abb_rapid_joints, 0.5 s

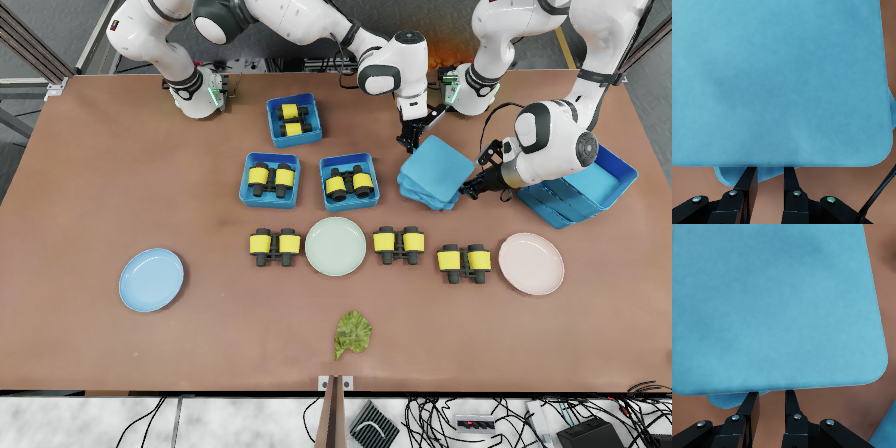R joints 68 53 7 -68 -22 137 40, 259 267 111, 25 22 -94, 73 -69 3, 24. L joints 6 6 -12 -143 -25 135 144, 405 425 100, -24 -29 -93, -76 65 -1, 24. Camera 823 19 936, -33 -1 -94, 0 100 -1
T_ROB_R: MoveAbsJ [68.0,53.4,7.3,-68.3,-22.1,136.8,39.7], vmax, fine, tool0;
T_ROB_R: g_MoveTo 24.1;
T_ROB_L: MoveAbsJ [5.9,6.2,-12.4,-142.7,-24.5,135.4,144.3], vmax, fine, tool0;
T_ROB_L: g_MoveTo 23.8;

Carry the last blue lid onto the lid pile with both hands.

T_ROB_R: MoveAbsJ [67.7,55.9,7.6,-68.8,-22.1,141.1,39.2], vmax, fine, tool0;
T_ROB_L: MoveAbsJ [6.5,11.0,-12.3,-141.8,-25.7,135.7,147.9], vmax, fine, tool0;
T_ROB_L: g_MoveTo 23.6;
